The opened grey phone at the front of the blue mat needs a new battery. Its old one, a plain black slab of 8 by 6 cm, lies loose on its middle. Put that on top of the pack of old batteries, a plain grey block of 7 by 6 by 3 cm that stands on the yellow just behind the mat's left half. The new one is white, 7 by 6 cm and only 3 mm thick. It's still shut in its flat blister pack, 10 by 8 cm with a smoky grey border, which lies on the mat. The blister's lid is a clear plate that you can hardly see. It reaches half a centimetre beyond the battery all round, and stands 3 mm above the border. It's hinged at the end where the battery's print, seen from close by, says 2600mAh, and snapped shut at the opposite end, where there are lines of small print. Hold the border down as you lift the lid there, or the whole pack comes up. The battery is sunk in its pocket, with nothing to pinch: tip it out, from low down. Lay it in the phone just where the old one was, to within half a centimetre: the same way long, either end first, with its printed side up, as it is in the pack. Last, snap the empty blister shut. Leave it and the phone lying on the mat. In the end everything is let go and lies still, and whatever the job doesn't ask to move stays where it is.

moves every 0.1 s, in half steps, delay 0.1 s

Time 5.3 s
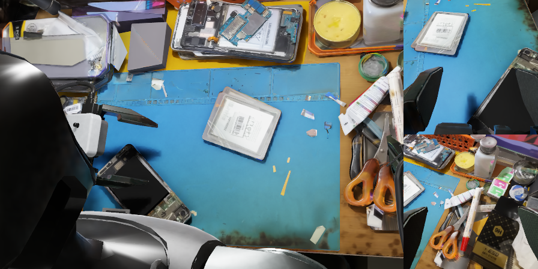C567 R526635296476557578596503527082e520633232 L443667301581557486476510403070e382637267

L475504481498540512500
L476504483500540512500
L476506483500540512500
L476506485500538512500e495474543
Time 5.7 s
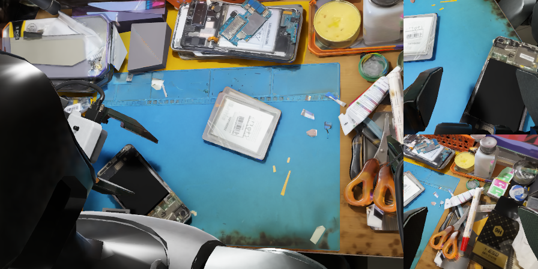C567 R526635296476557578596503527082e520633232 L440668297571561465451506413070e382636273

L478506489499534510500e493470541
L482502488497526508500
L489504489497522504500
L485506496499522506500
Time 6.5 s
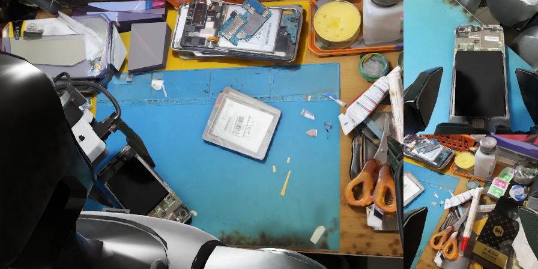C567 R526635296476557578596503527082e520633232 L435670292548566443424499436070e383631283

L498496512
L498494514
L498494514
L500496512
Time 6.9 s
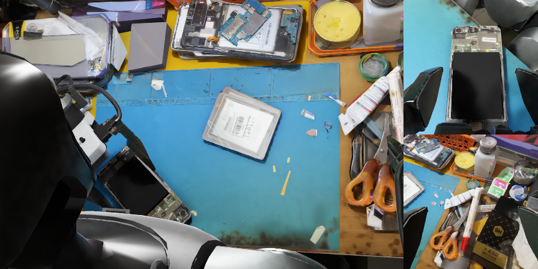C567 R526635296476557578596503527082e520633232 L435671291548566442423499436070e383631284

L499496510
L499498506
hold
hold
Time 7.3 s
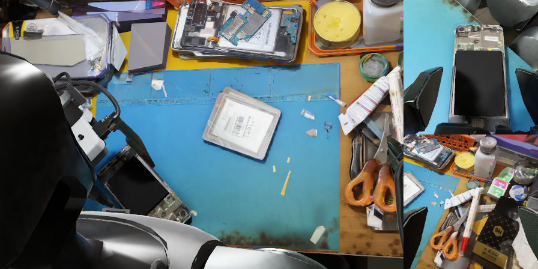C567 R526635296476557578596503527082e520633232 L435670292548566443424499435070e383631284

L497510504
L493520505
L493526505
L492524501e499490510
L500500500
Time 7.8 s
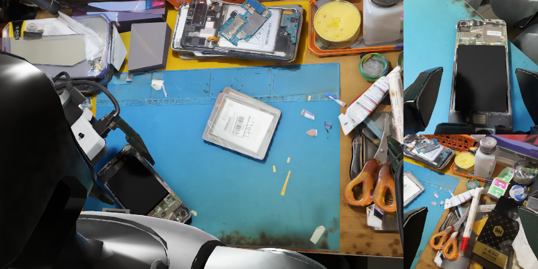C567 R526635296476557578596503527082e520633232 L435672293549566443425500434070e383631284

L500500500
L498496500
L501496496
L501496494
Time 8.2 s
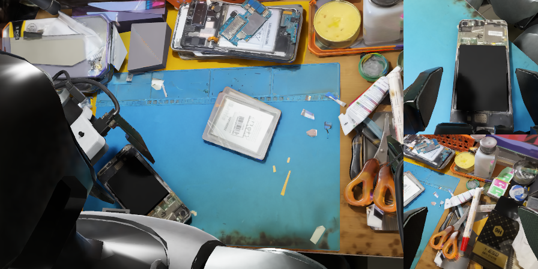C567 R526635296476557578596503527082e520633232 L435671294549567444425500434070e383631284

L501498496e497492504
L501500494e497492504
L501500494
hold
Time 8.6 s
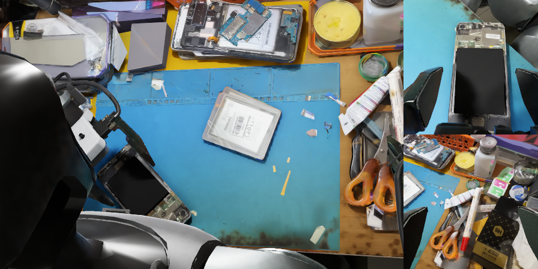C567 R526635296476557578596503527082e520633232 L435671293549566443425499434070e383631284

hold
hold
hold
hold
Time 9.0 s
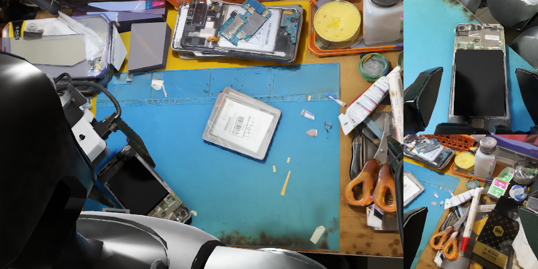C567 R526635296476557578596503527082e520633232 L435671292549566442424499435070e383631284

hold
L496500502513500510500
L496500502525500521500
L500500500500500500500
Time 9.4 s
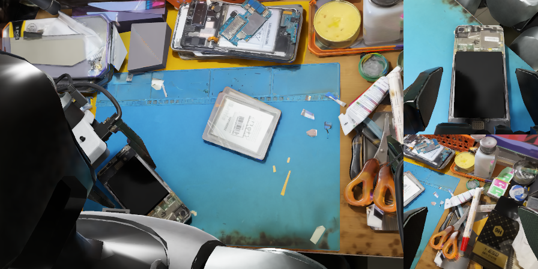C567 R526635296476557578596503527082e520633232 L436670292549566443424500435070e383630284

L500500500500500500500
L502502500
L502504500
L504504498
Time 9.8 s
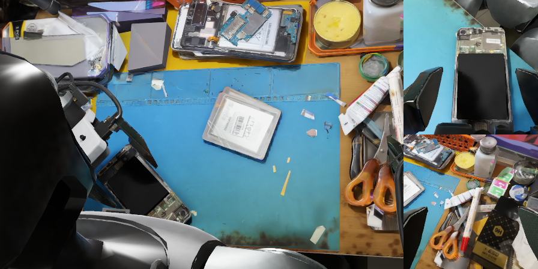C567 R526635296476557578596503527082e520633232 L436670292549565442423501436070e383630284

L503504496
L505504493
L505504491
L503504492
L503506492
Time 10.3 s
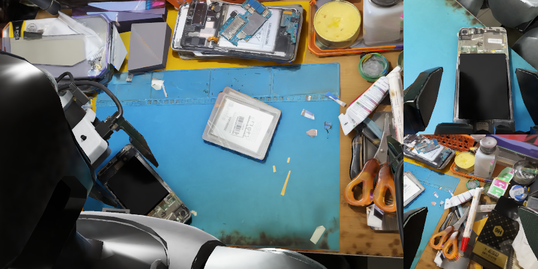C567 R526635296476557578596503527082e520633232 L436670292549566443424501435070e383630284

L503506490
L503506490
L503506490500500502500
L501506492503500506500
L501504492507500509500
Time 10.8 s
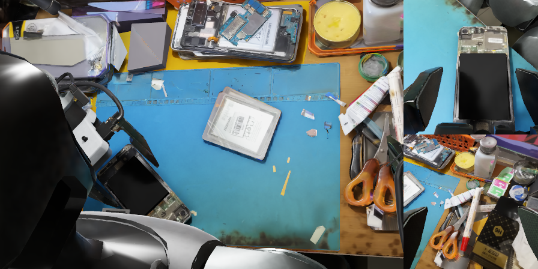C567 R526635296476557578596503527082e520633232 L436670292549567444424501435070e383630284

L499504496510500513500e491474509
L498504496516502518500e491468511
L495508493519502522500
L495510489521500524500
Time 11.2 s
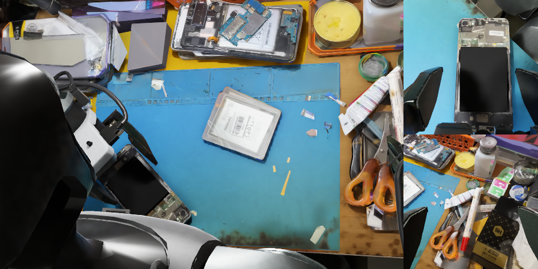C567 R526635296476557578596503527082e520633232 L436671293542576451424500435070e381626286

L492510497525500525500
L494508499516500518500
L498506496507500509500
L499504496
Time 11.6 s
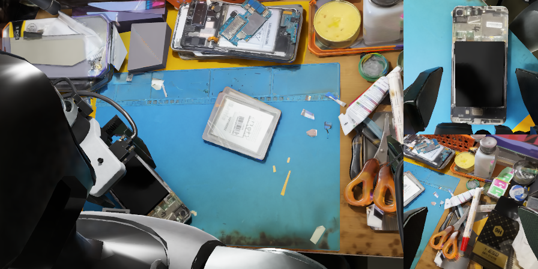C567 R526635296476557578596503527082e520633232 L435671292532586461424499435070e381623286

L501504496
L501504496
L501502496
L501502496
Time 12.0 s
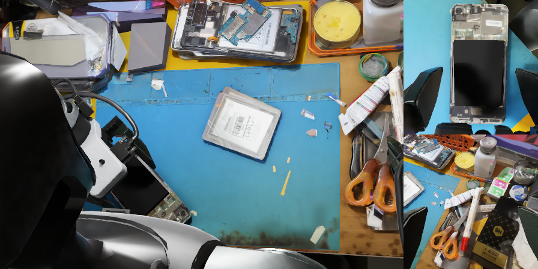C567 R526635296476557578596503527082e520633232 L435672292531587461424498435070e381624286

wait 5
L496508502
L493514507502502498500
L493514507
L495512507
